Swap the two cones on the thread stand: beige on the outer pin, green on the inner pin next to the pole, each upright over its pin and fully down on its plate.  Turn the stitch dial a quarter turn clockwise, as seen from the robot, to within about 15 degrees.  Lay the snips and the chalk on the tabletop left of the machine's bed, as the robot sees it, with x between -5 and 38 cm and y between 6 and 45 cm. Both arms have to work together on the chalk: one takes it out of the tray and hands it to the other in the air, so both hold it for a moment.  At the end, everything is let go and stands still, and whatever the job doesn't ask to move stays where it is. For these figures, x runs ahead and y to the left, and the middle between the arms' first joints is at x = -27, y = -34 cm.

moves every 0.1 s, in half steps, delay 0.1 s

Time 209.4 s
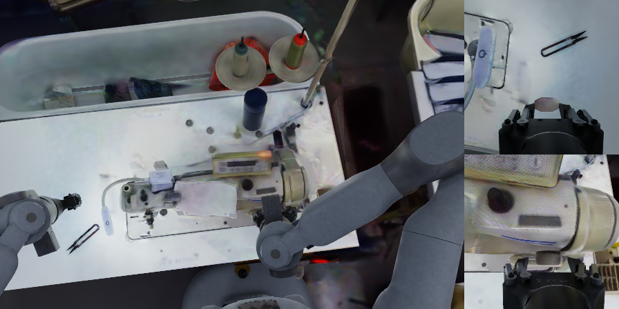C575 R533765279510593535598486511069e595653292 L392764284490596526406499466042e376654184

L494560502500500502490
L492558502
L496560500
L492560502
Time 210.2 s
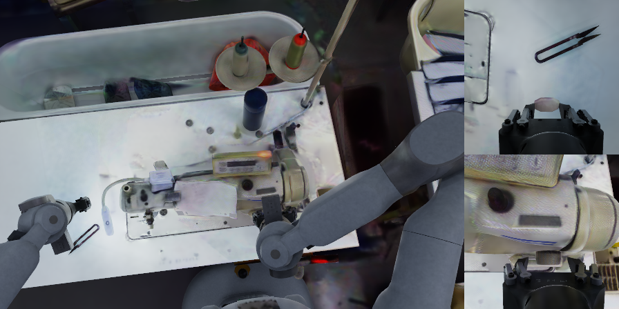C575 R533765279510593535598486511069e595653292 L390784285488596526406498466042e375666190

L498526498
L498520498
L498516500
L498514500
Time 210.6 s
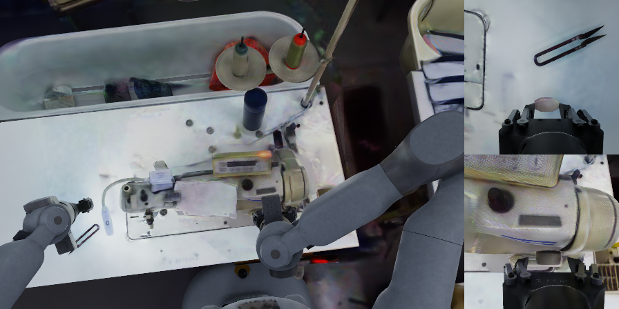C575 R533765279510593535598486511069e595653292 L390789285488596526406497466042e375669191

L498514498
L498514496
L500514498
L500514498
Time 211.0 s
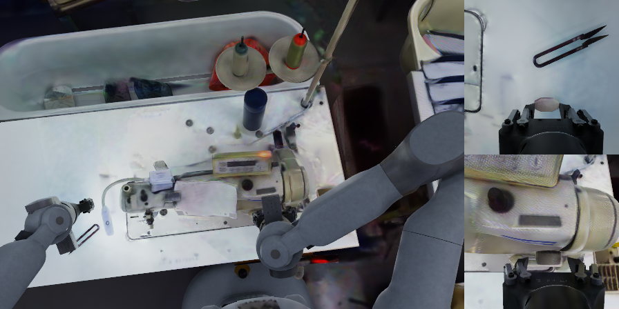C575 R533765279510593535598486511069e595653292 L389791286488596526406498466042e375671191

L498508498
L498504498
hold
hold
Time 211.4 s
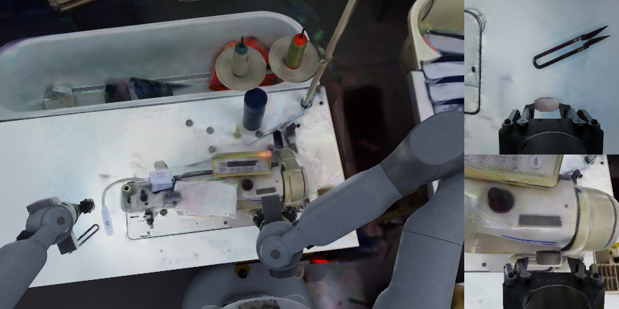C575 R533765279510593535598486511069e595653292 L389792285488596526406497466042e375671191

R500498498500500500495 L500502498500498500518
R502498496500500500495 L500502498500500500518
R502498496500500500490 L500502498498500500516
R500498500500500500490 L500502498498500500506
R500498502500500500490 L500480498
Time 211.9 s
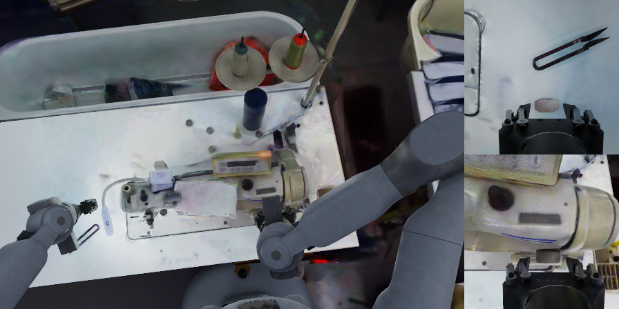C575 R534765278509593535598486511061e595653292 L389793285488596525406497466059e375671191

R500500500500500500490 L502460492
R500500500500500500490 L504442490
R500500500500500500490 L509442486
R500500500500500500490 L506454490
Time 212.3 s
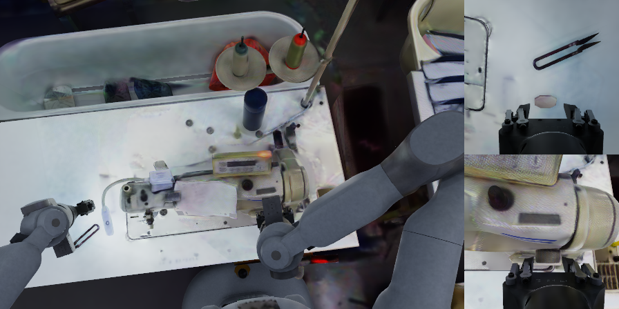C575 R534765278509593535598486511047e595653292 L390783282488596525406497465059e375664189

R500500500500500500490 L506464492
R500500500500500500490 L506468492
R500500500500500500495 L504470494
R500500500500500500495 L504480496
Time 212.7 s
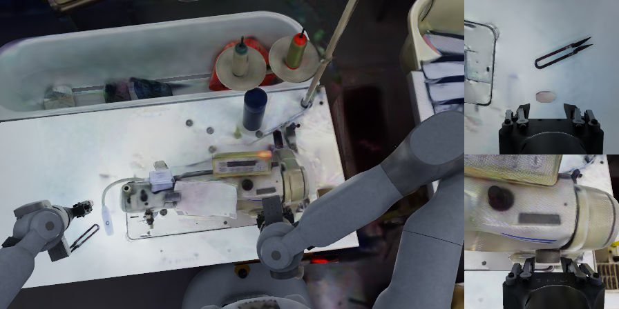C575 R534765278509593535598486511045e595653292 L391778281488596525406497466059e375658187

R500500500500500500495 L502482498
R500500500500500500505 L502484496
L500484498
L500488498
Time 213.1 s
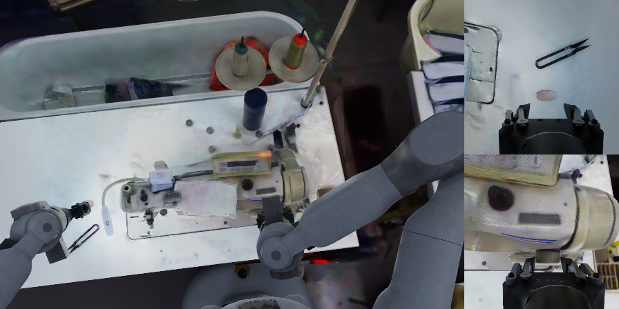C575 R534765278510593535598486511045e596653291 L391774280488596525406497466059e376655186

R502500502500500506500 L500492500e502486504
R502500502500500510500 L502496502e502488504
R502500500499500520500
R502500500497500528500
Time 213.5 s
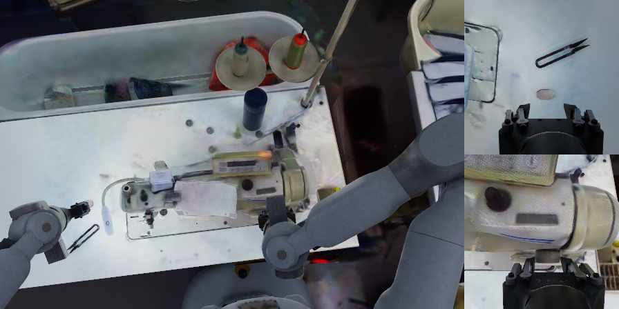C575 R533765278504594535599492511045e601653289 L391774280488596525406497466059e376653186

R502500500495500532500
R502500500497500532500
R502500500497502530500
R502500500497502530500
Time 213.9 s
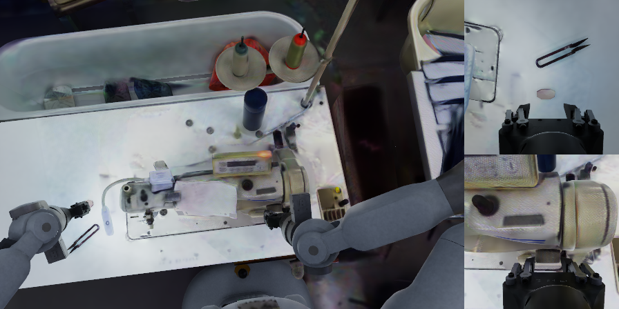C575 R533765278480593532598517512045e625655276 L391774280488596525406497466059e376653186

R502500500497502532500
R502502500495502532500
R502502500495502530500
R502502502497502530500
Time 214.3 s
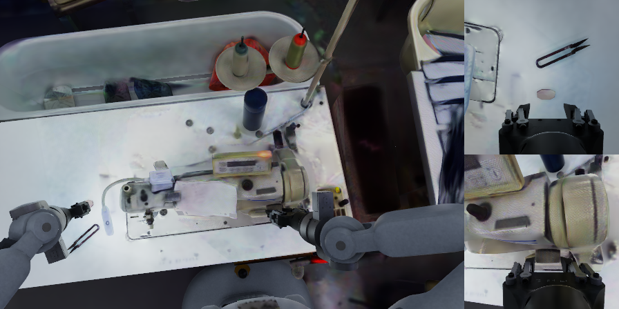C575 R533765278459586529591539511045e642658259 L391773280488596525406497466059e376653186

R502502500497502532500
R502502500495502532500
R502502502495502532500
R502502502495502530500
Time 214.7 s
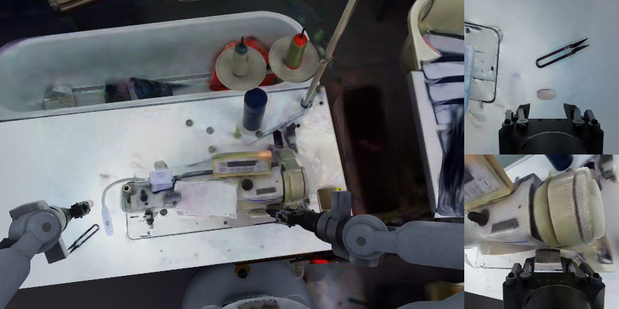C575 R532766278442577528581557510045e651661244 L391773280488596525406497466059e376653186

R502502502495502530500
R502502502497502532500
R502502502497502532500
R502502500497500530500
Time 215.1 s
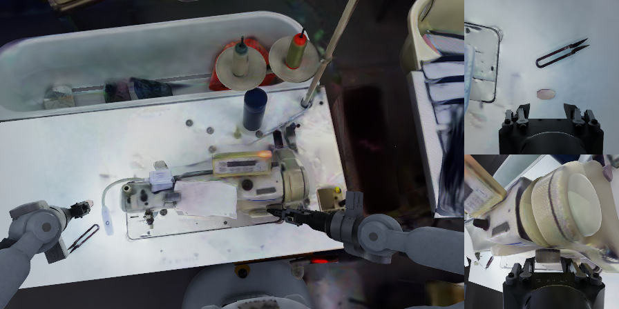C575 R532766278426562526566575508045e654664236 L391773280488596525406497466059e376653186

R502502502497500530500
R502502502495500530500 Le502490504
R500502500495502530500 Le502490504
R500502502497502530500e475510561
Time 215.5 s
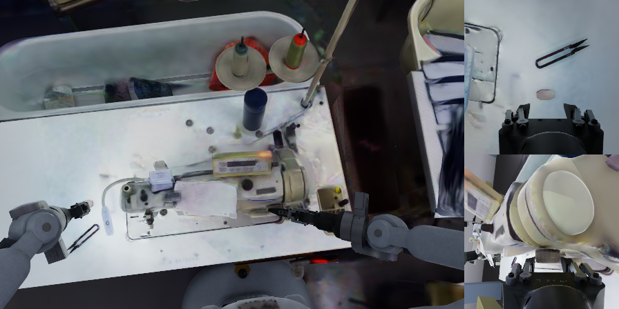C575 R531765278413542524545589505045e652667240 L391773280488596525406497466060e376652187

R500504500497500530500e467512573
R500504500497498530500
R500502500497500530500
R498502500497500530500
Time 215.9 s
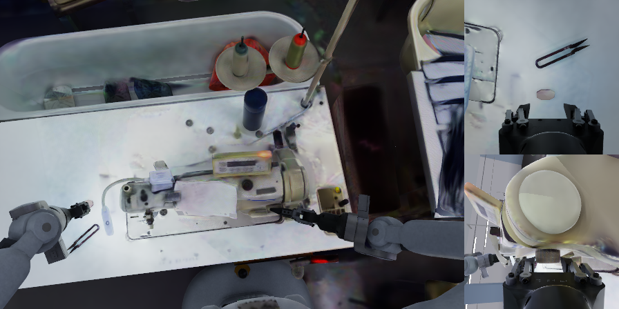C575 R531765278405522524523597502045e647671251 L391774280488596525406497466059e376652187

R498500500497500522500e459526560
R498500500499500514500e461512556
R498500500500498506500
hold
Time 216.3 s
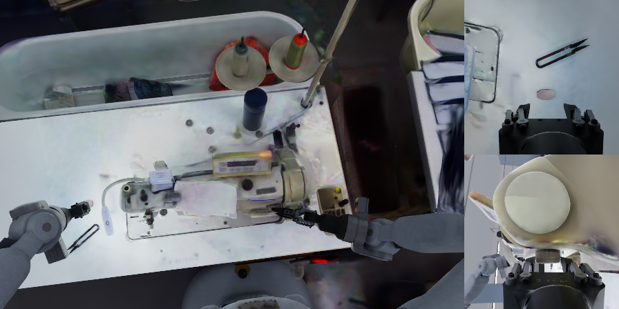C575 R531765278404511524511599501045e642676259 L391773280488596525406497466059e376652187

hold
hold
R498500500500500500514
R498500500500500500512
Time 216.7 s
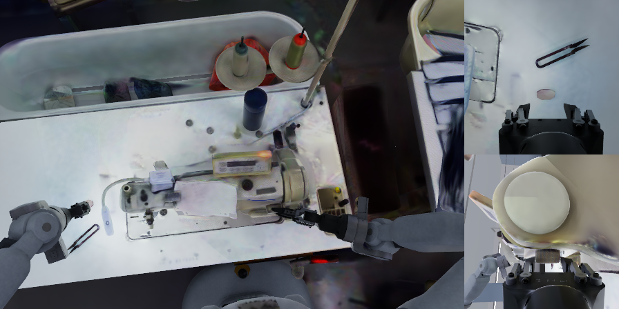C575 R530765278403511524511599501046e641676260 L391773280488596525406497466059e376652187

R500500500500500500508
hold
hold
hold
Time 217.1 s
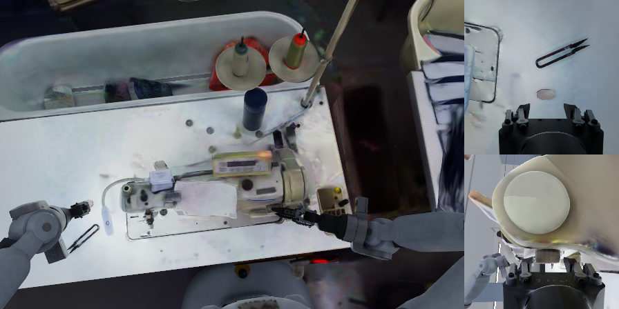C575 R530765278403511523511599501055e641675260 L391773280488596525406497466060e376652187

hold
R512496493
R525492485
R533490479e502478500
R531490479e496478510
R521496483
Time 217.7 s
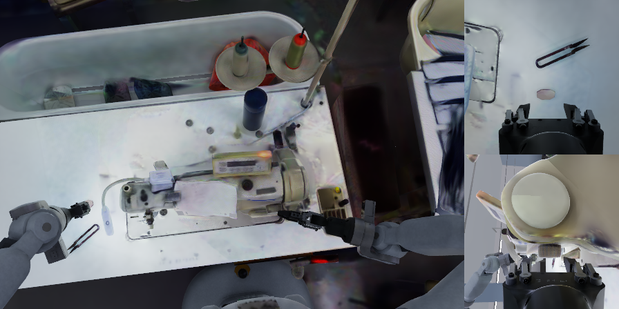C575 R536763275403510524511599501055e642673259 L391773280488596525406497466060e376652187

R517496487
R517494489
R516494491e496490508
R514496491e491490514
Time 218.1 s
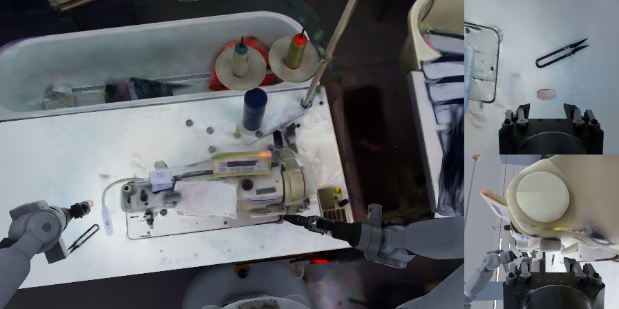C575 R539762273404510524511599501055e642670259 L391773280488596525406497466060e376652187

R508498490
R508498492
R508496494
R510496492
